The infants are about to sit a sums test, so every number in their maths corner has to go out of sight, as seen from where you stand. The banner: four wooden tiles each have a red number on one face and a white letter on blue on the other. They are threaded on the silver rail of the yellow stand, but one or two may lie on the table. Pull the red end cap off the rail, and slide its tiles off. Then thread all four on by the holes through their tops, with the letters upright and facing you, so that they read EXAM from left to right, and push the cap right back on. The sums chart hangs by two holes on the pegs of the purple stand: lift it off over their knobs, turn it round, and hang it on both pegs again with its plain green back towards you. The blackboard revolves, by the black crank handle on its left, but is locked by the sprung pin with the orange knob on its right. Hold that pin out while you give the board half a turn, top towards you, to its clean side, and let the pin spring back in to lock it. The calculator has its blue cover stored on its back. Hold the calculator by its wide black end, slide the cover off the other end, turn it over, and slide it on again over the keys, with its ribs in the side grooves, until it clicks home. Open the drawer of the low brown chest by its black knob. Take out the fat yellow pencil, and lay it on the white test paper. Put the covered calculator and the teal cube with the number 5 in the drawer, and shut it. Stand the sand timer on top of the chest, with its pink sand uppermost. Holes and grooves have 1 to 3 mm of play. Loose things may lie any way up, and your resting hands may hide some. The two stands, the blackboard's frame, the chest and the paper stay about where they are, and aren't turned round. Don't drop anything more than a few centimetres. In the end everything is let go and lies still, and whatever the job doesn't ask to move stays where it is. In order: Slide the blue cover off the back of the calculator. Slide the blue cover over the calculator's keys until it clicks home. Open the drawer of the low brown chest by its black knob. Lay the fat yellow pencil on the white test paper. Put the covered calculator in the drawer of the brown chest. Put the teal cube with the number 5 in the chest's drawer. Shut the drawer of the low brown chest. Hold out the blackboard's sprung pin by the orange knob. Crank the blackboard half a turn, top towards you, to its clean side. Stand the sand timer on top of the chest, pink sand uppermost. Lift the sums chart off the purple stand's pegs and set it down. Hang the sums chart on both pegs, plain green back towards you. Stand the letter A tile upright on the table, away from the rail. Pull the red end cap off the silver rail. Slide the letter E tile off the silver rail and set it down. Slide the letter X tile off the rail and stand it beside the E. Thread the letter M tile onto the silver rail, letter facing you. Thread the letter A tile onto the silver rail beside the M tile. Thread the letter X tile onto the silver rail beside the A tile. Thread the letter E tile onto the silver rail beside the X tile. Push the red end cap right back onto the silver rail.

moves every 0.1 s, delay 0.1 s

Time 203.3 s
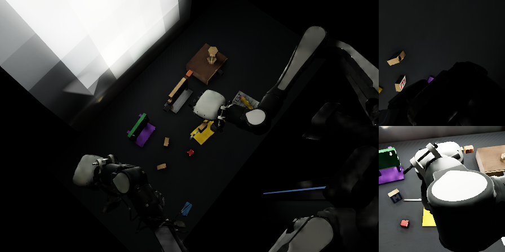C574 R515719317459582459430500572037 L433709273509597521401508507029

L492494500499495503500
L492494499499494503500
L491494498499495503500
L492495499499496502500
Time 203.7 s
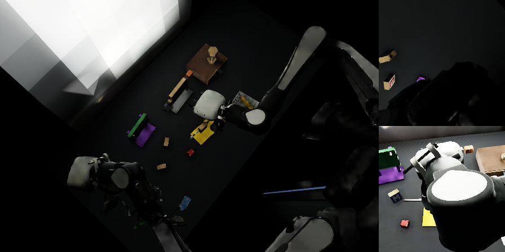C574 R515719318459582460430500572037 L429706271504598519400504499029

L494496500500496502500
L494496500500496502500
L494496499499496502500
L494496499499496502500
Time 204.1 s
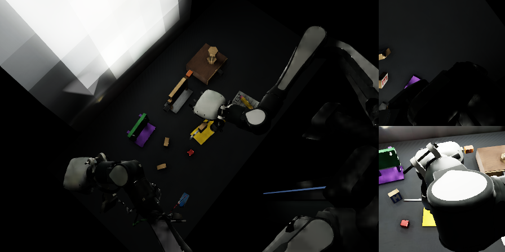C574 R515719318459582460430500572037 L426705270500598519400501493029

L497498501
L499499502
L500500502
hold
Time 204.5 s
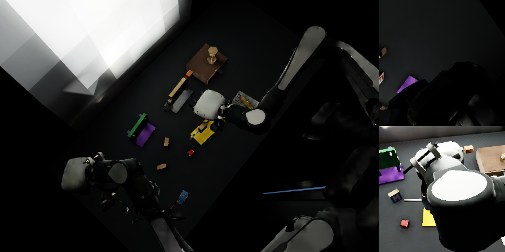C574 R515719318459582460430500572037 L425704270498598518400500490029

hold
R498507499
R497513498
R497515497
R498512495
R497508496
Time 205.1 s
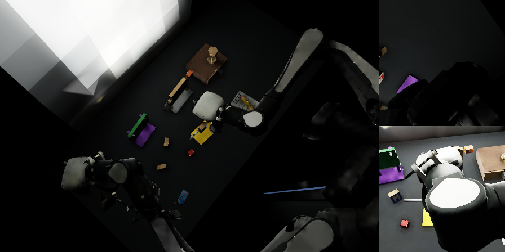C574 R514724318458582460431500572037 L425704270498598518400500490029

R497507497
R498508497
R498508497
R498508497
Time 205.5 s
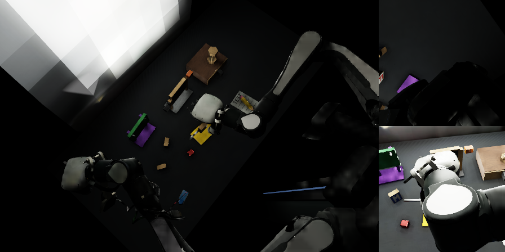C574 R514726317458582460431500572037 L425704270498598518400500490029

R498505498
R499502498
hold
hold
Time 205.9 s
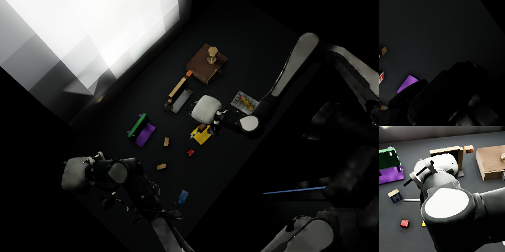C574 R513728317458582460431500572037 L425704270498598518400500490029

hold
R500500499500500500464
R500500500500500500464
R500500500500500500480
R500500500500500500490
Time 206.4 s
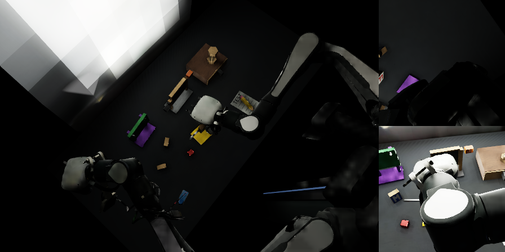C574 R513728316458582460431500572015 L425704270498598518400500490029

R500500500500500500490
R500500500500500500490
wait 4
R497499497
R494498495
R490499489
R486500486
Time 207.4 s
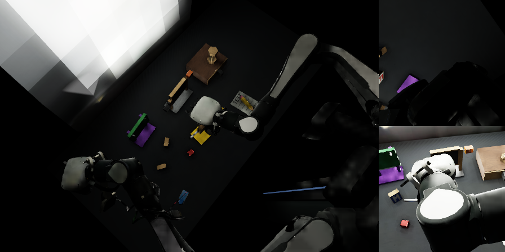C574 R512728315458582460431500572015 L425704270498598518400499490029

R484500483
R484500483
R484500483
R484501483
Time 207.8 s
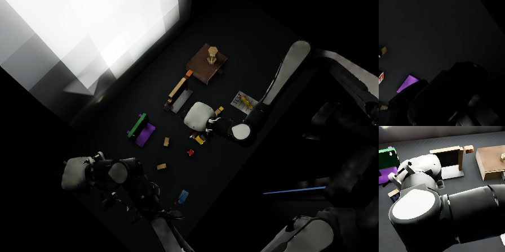C574 R505728309458582461431499572015 L425704270498598518400499490029

R484501482
R484501482
R484500482
R484500482
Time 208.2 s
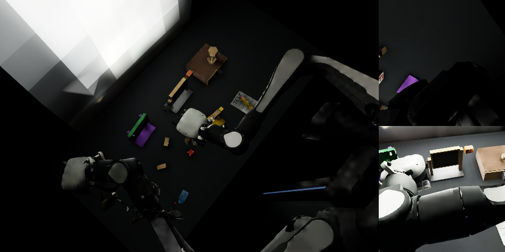C574 R500728305458582461431499572015 L425704270498598518400499490029

R482497478498496500490
R480494475497492501490
R485489480495487504490
R491487488494483505490
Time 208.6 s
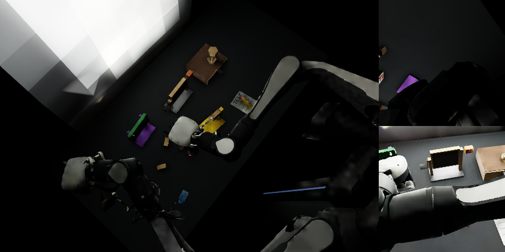C574 R494727296461580455426501567015 L425704270498598518400499490029

R498486496494482505490
R501486502494482505490
R503486503494482505490
R504486502494482506490
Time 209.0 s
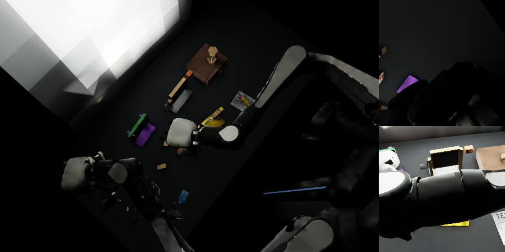C574 R493722292470572438410501544015 L425704270498598518400499490029

R505485503494482506490
R506485503494482506490
R506485504494483507490
R507485504494483507490
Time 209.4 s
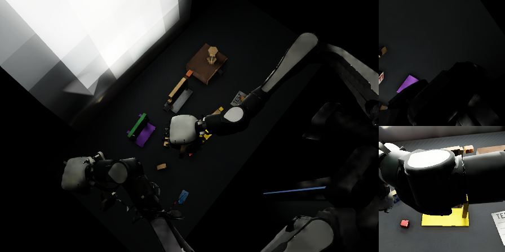C574 R494717292480565427403496523015 L425704270498598518400499490029

R508486504494482507490
R509486504494482507490
R508488504495485506490
R508489504495486505490
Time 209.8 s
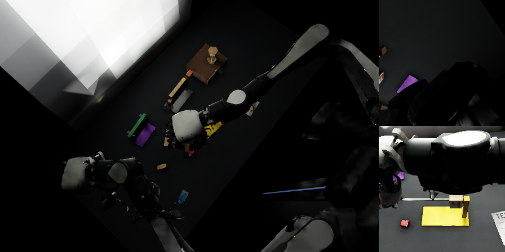C574 R498711291495557418401487496015 L425704270498598518400499490029

R506492505496489504490
R505494505497492503490
R504496504498493503490
R505496503498492503490
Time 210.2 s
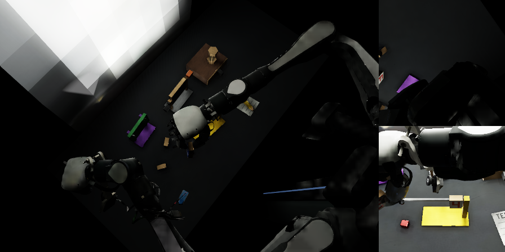C574 R500709292505553416403482484015 L425704270498598518400499490029

R506495503496491504490
R507493503495490503490
R510492504494487504490
R512493505495484506490
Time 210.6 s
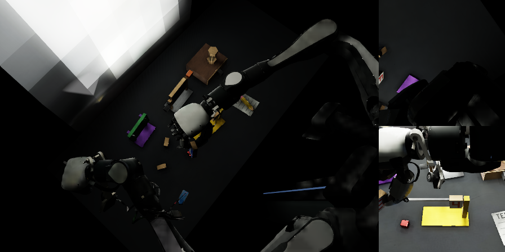C574 R503706292513550414407477472015 L425704270498598518400499490029

R514492505494483505490
R514492506494482505490
R514492506494482505490
R514492507495482505490
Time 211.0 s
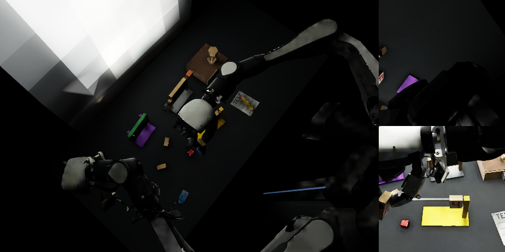C574 R508702294530544416418467453015 L425704270498598518400499490029

R513493504495483505490
R511494503496486504490
R509495502497489503490
R505497501498493502490
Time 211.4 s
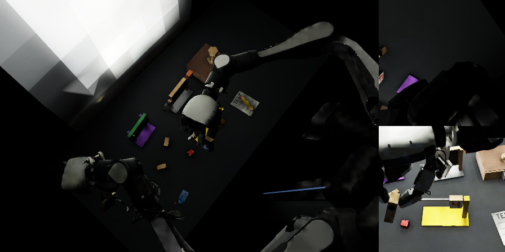C574 R514700295545542421432459439015 L425704270498598518400499490029

R504498501498494502490
R506498501498493502490
R507497501498493502490
R507497500497493502490
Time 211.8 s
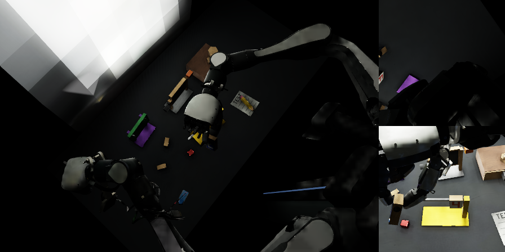C574 R516699296551541425439456434015 L425704270498598518400499490029

R506497500497493502490
R504499500499495501490
hold
hold
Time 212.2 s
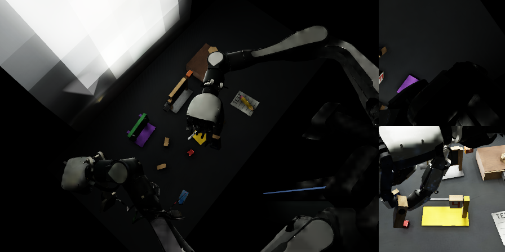C574 R518699296556540428445454431015 L425704270498598518400499490029

hold
hold
R503510491506497502490
R506521482513493504490
R508526475515491505490
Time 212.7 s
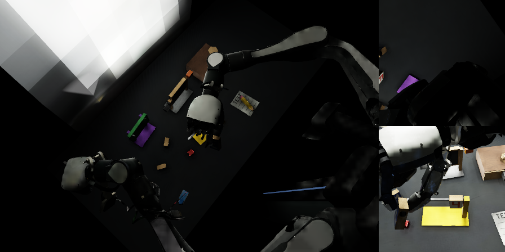C574 R519702295557545432447457427015 L425704270498598518400499490029

R508525471514491505490
R508524471514491505490
R508525472515491505490
R505514481509494503490
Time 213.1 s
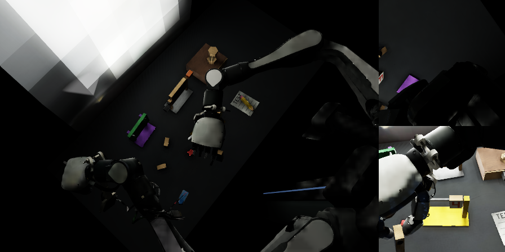C574 R522715285561564453460474412015 L425704270498598518400499490029

R505514480508494503490
R506522479512494504490
R504517484509496504490
R506517479507495504490
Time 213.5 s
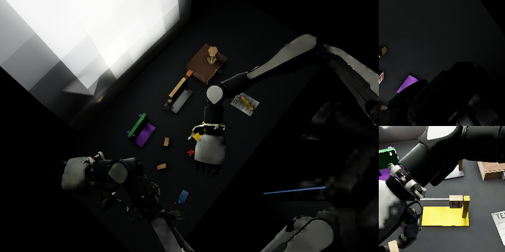C574 R524722279560573467467485407015 L425704270498598518400499490029

R506525479511494505490
R504521483509495504490
R504523482507495503490
R502527485507496503490
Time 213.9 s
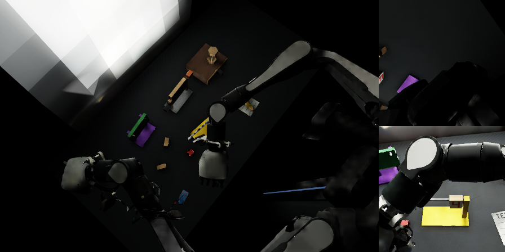C574 R525730273558579481474495403015 L425704270498598518400499490029

R500520490505497503490
R499518495
R497518499501499501490
R496513501
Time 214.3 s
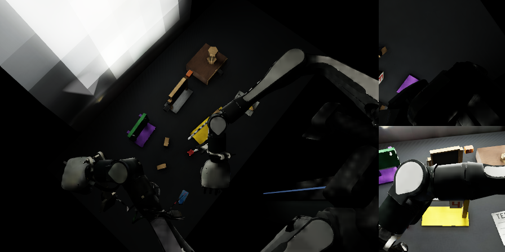C574 R525738270557581487478499402015 L425704270498598518400499490029

R498512501
R499513500
R500513499
R500508499
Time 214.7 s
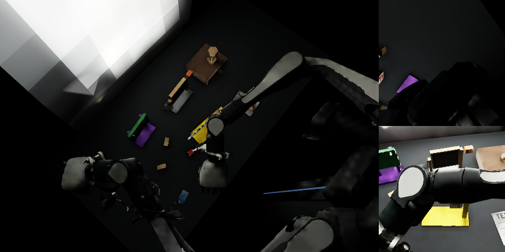C574 R524743271556582487477500403014 L425704270498598518400499490029

R500506499
R499506500
R499507500
R500508500
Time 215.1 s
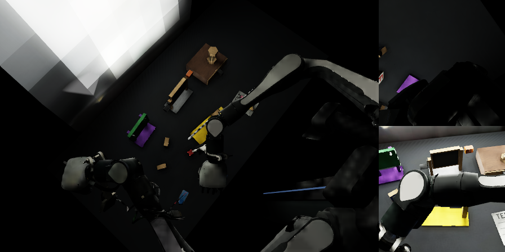C574 R524746271556582487477500403014 L425704270498598518400499490029

R500508499
R500506499
R500504500
R501503500
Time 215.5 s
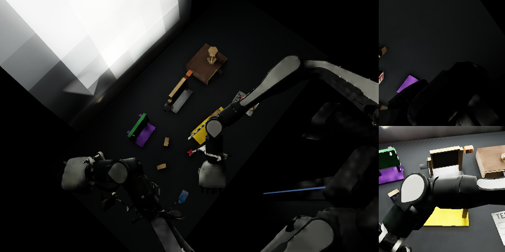C574 R524747271556582486477499403014 L425704270498598518400499490029

R501503500
R501503500
R501503500
R501502500
R501502500
R501502500
R501502500
R501502500
R501502500
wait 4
R501501500500500500525
R501501500500500500525
R500501500500500500519
R498494499500500499511
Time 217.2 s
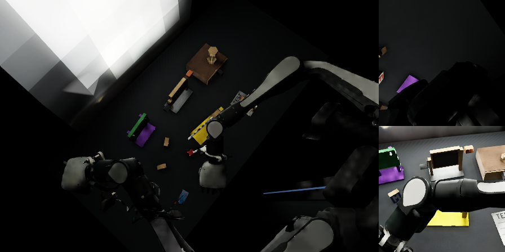C574 R525750271556582487477501403023 L425704270498598518400499490029

R495491499499500500508
R496494499499500501506
R499498501500500500505
hold
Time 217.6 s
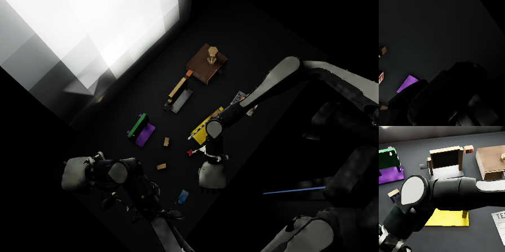C574 R524748271556582487477500403028 L425704270498598518400499490029

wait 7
R498486500
R497471500
R494460502499502502500
R494457503498505503500
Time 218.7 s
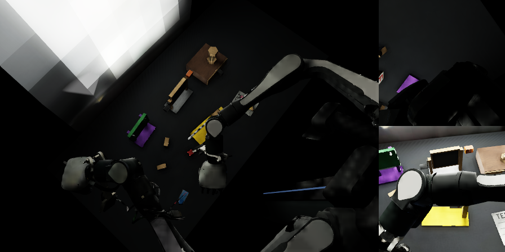C574 R524742270557581487477500403028 L425704270498598518400499490029

R499467508495512503500
R502475511492516504500
R505482515492519503500
R506486516493519502500
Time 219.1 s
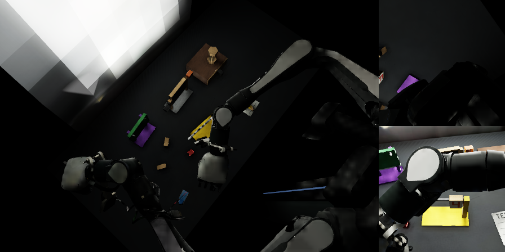C574 R523729272550581471461491408028 L425704270498598518400499490029

R507487516493519502500
R507487515494519503500
R507489516495520502500
R506489516495521501500
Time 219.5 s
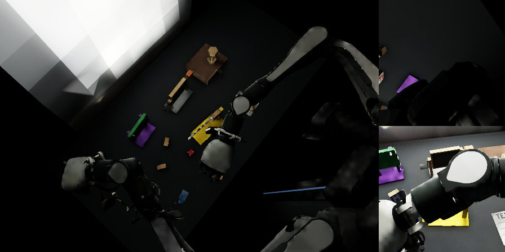C574 R525723278536579450437481425028 L425704270498598518400499490029

R506490517497521501500
R505491518499520500500
R504494516499517500500
R503496514500515500500
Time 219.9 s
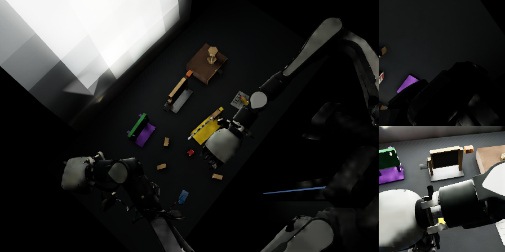C574 R526719283522577440421478443028 L425704270498598518400499490029

R502497514500515499500
R502498514500514500500
R501498517500516500500
R501499519500518499500
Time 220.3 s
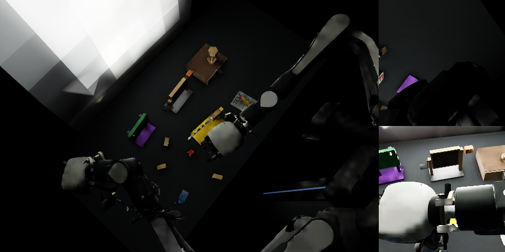C574 R526718289510576436411479460028 L425704270498598518400499490029

R500498522500520498500
R500498523500520498500
R500498523500520498500
R501499524500520497500
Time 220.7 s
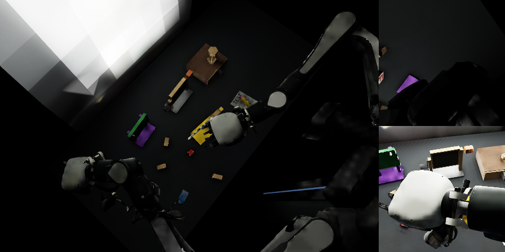C574 R526718297495576435403480485028 L425704270498598518400499490029

R501499524500520496500
R500499524501521496500
R500498524501521496500
R500497524501520496500
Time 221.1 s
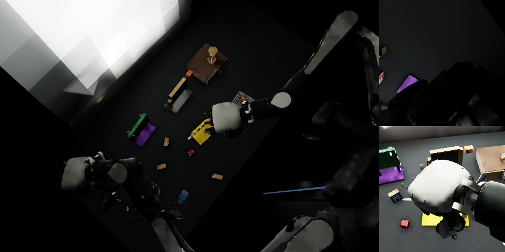C574 R526718309479577440402488518028 L425704270498598518400499490029

R500498523501519496500
R500498523501519497500
R501499523500520496500
R501500523500520496500
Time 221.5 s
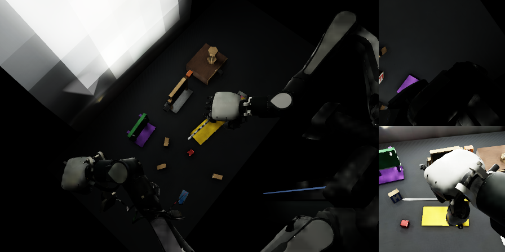C574 R527718317469579447410493543028 L425704270498598518400499490029

R499499515501512498500
R500500513501510498500
R501501513500512497500
R501501514500512497500
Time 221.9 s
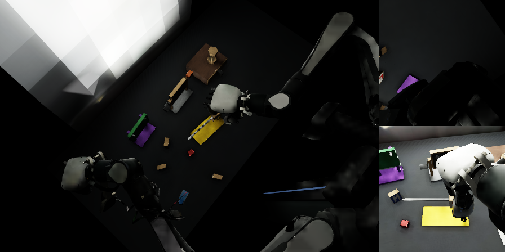C574 R527718323463580452417496556028 L425704270498598518400499490029

R499500509501507499500
R500501507500506499500
R501502506500507498500
R502502507500507498500
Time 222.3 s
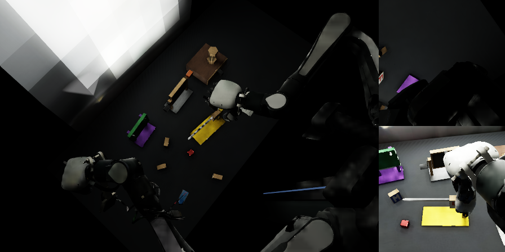C574 R528719327460581457425498566028 L425704270498598518400499490030

R501502507500506499500
R501502507500507499500
R501502507500507498500
R501502504500504498500
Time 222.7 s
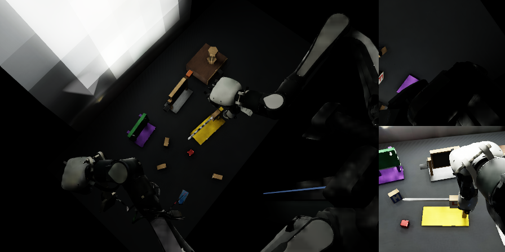C574 R528720330458582461431500573028 L425704270498598518400499490030

hold
hold
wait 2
R498506498
R497512497
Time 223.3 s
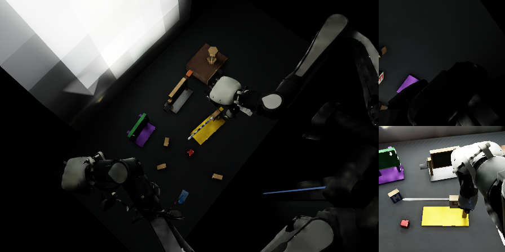C574 R528720330457582461433500574028 L425704270498598518400499490030

R497514496501499500500
R498513496
R498510497
R498508498
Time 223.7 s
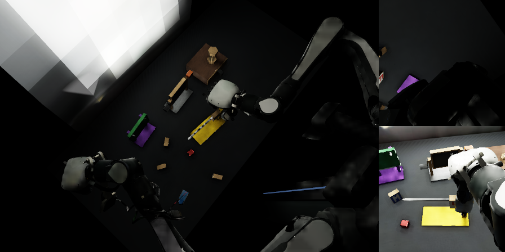C574 R527724329458582462432500574028 L425704270498598518400499490030

R498508498
R498508498
R498509498
R499506499
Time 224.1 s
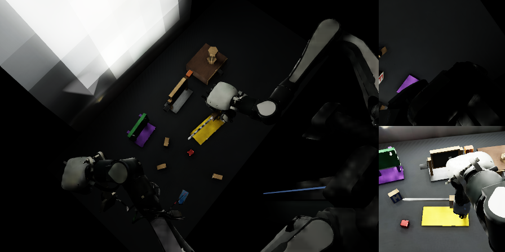C574 R526727328458582462432499574028 L425704270498598518400499490030

R500503499
hold
hold
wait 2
R500501500500500500469
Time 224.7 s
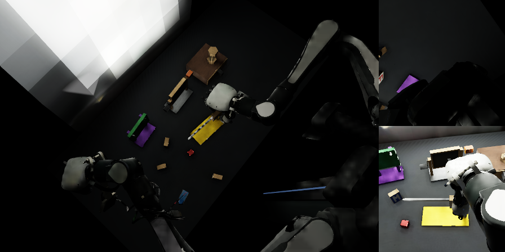C574 R526728328458582462432500574028 L425704270498598518400499490030

R500500500500500500469
R500500500500500500483
R500500500499500500489
R500500500499500500489
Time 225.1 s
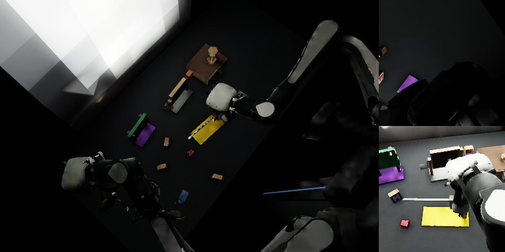C574 R526728328458582462432499574015 L425704270498598518400499490030

R500500500500500500490
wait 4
R497499497
R493499493
R487499487
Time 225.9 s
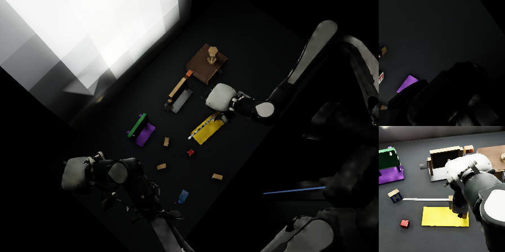C574 R525728328458582462432499574015 L425704270498598518400499490030

R483500483
R481500480
R481500480
R481500480
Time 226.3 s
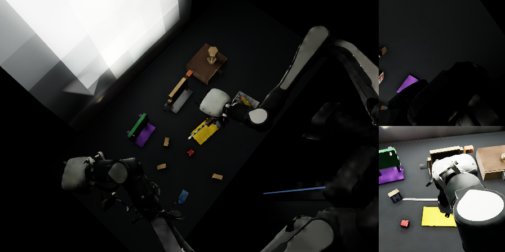C574 R520728322458582462432500574015 L425704270498598518400499490030

R481500480
R481500480
R481500480
R481501480
